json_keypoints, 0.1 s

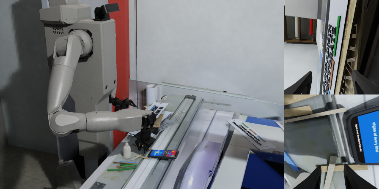R 427 -216 36, -19 11 -98, 94 -27 -21, 33. L 208 204 75, 97 -12 -23, -25 -11 -96, 57. Camera 936 -1583 896, -33 88 -34, 94 35 0
{"right": {"points": [449.5, -229.2, 153.0, 402.2, -208.7, 41.5, 451.7, -222.8, 30.3]}, "left": {"points": [92.2, 217.8, 103.5, 198.5, 199.5, 38.3, 217.6, 208.0, 112.6]}}

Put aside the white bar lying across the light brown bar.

{"right": {"points": [449.3, -228.7, 155.1, 402.3, -208.3, 43.2, 453.1, -223.0, 32.3]}, "left": {"points": [76.2, 214.6, 77.0, 187.0, 200.2, 18.3, 200.8, 205.6, 94.8]}}
